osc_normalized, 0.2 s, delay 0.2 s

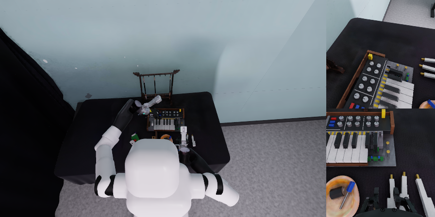R 392 -158 71, 75 -3 -66, -4 -100 0, 29. L 566 1 132, 22 -66 -72, -95 -31 0, 30. Camera -148 -30 1257, 57 1 -82, -1 -100 -1

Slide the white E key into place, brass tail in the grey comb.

[-0.074, -0.010, -0.013, 0.006, 0.016, 0.007, 0.14, 0.000, 0.000, 0.000, 0.000, 0.000, 0.000, 0.15]
